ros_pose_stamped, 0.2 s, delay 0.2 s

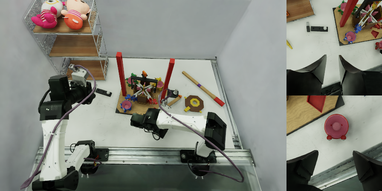R 136 -52 102, 43 -25 -87, -53 -85 -2, 84. L 232 273 293, 76 -31 -58, -31 -95 10, 31. Camera -160 31 953, 51 -2 -86, 1 -100 3
right_pose: {position: {x: 0.1358, y: -0.0517, z: 0.1019}, orientation: {x: 0.928, y: -0.271, z: 0.248, w: 0.061}}
right_gripper: {position: 0.0843}
left_pose: {position: {x: 0.2316, y: 0.2729, z: 0.2931}, orientation: {x: 0.881, y: -0.117, z: 0.445, w: 0.115}}
left_gripper: {position: 0.0305}

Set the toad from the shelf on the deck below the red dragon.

right_pose: {position: {x: 0.1347, y: -0.0543, z: 0.1017}, orientation: {x: 0.928, y: -0.268, z: 0.248, w: 0.068}}
right_gripper: {position: 0.0851}
left_pose: {position: {x: 0.2351, y: 0.2717, z: 0.2950}, orientation: {x: 0.877, y: -0.116, z: 0.451, w: 0.118}}
left_gripper: {position: 0.0297}
